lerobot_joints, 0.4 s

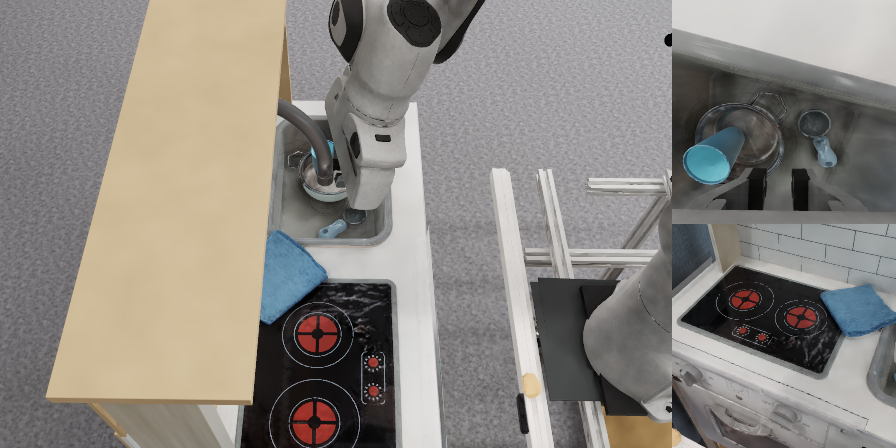R joints -57 40 11 -117 -151 197 -44, 382 -267 20, 30 5 -95, -22 98 -2, 17. Camera 379 326 783, 1 -55 -84, -100 -2 0
{"j1.pos": -56.7, "j2.pos": 39.5, "j3.pos": 10.6, "j4.pos": -116.5, "j5.pos": -151.2, "j6.pos": 196.7, "j7.pos": -43.9, "grip.pos": 22}

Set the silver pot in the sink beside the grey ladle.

{"j1.pos": -58.8, "j2.pos": 30.1, "j3.pos": 10.3, "j4.pos": -123.3, "j5.pos": -152.1, "j6.pos": 199.8, "j7.pos": -43.6, "grip.pos": 23}
